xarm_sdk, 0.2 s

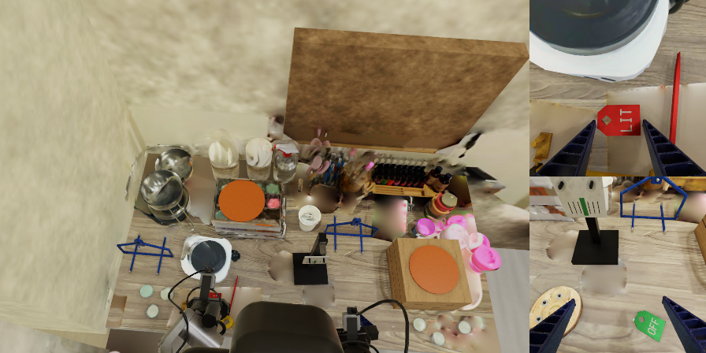R 241 -218 110, 79 12 -60, 14 -99 -1, 103. L 276 164 12, 50 0 -87, 0 -100 0, 57. Camera 31 14 1301, 48 1 -88, 7 -100 2
right.set_servo_cartesian([240.8, -218.4, 109.8, -179.4, -53.3, 7.5])
right.set_gripper_position(850)
left.set_servo_cartesian([275.5, 163.5, 12.4, 179.8, -29.9, 0.3])
left.set_gripper_position(471)

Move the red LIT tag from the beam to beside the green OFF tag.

left.set_servo_cartesian([275.5, 163.9, 12.5, 179.9, -29.9, 0.3])
left.set_gripper_position(127)
